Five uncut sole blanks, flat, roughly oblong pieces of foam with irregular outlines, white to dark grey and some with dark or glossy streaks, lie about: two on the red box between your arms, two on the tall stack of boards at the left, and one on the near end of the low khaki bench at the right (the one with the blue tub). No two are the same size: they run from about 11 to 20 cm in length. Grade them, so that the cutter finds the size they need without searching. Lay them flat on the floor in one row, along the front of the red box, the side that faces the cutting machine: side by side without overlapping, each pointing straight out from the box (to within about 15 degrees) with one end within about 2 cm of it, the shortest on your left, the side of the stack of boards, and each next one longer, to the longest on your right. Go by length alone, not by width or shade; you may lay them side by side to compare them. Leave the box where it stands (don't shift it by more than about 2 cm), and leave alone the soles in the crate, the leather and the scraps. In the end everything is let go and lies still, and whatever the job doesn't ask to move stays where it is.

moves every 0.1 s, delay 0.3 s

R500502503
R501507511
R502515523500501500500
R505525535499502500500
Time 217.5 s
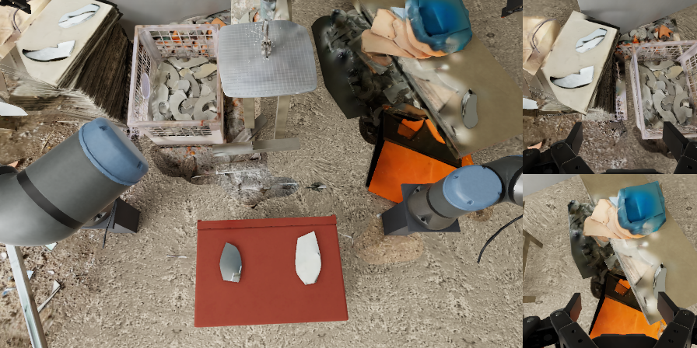C569 R661636406502588548600500497088 L353638409500589546600501499088

R509535544499503500500
R515545551498503500500
R522555554498504500500
R530565555498504500500
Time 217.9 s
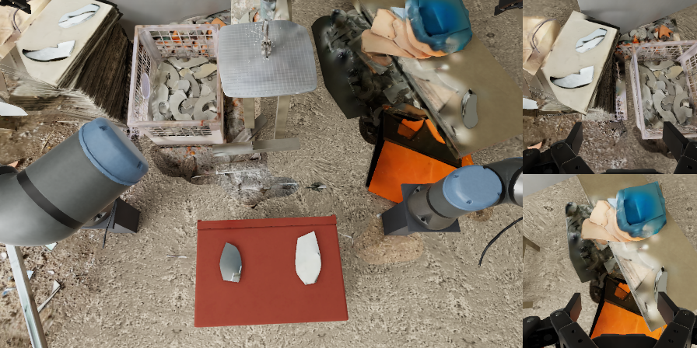C569 R663641415502588548600500496088 L353638409500589546600501499088

R538575552499504500500
R546583546499504500500
R552589537499505500500
R557594526498505500500
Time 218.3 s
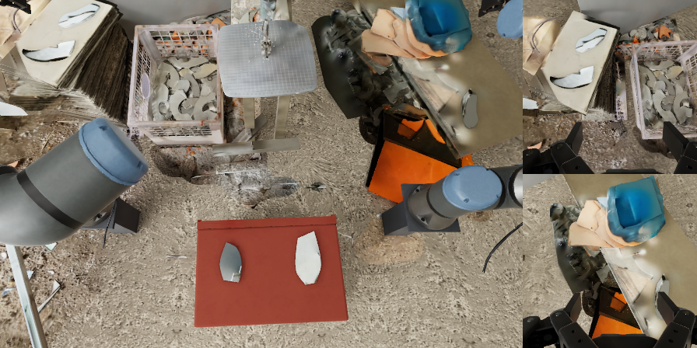C569 R672662434505589546600500491088 L353638409500589546600501499088

R559596514499505500500
R559595502499504500500
R556593492499504500500
R552587483499504500500
